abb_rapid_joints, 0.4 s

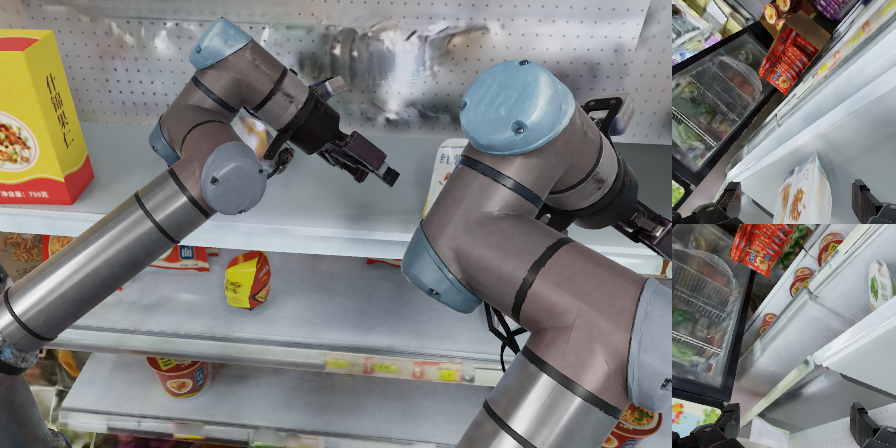R joints 58 -117 70 -93 -98 8, 343 -408 492, 56 -52 -64, 69 73 0, 88. L joints 46 -89 61 -107 -109 -16, 470 -83 418, 25 -69 -68, 63 65 -42, 88. Camera -250 -248 877, 76 25 -59, 31 -95 0
T_ROB_R: MoveAbsJ [58.2,-116.8,70.3,-92.6,-98.4,8.0], vmax, fine, tool0;
T_ROB_R: g_MoveTo 87.6;
T_ROB_L: MoveAbsJ [46.2,-88.6,61.2,-106.5,-108.8,-16.0], vmax, fine, tool0;
T_ROB_L: g_MoveTo 87.5;

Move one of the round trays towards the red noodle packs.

T_ROB_L: MoveAbsJ [50.2,-82.1,54.0,-109.4,-117.3,-9.7], vmax, fine, tool0;
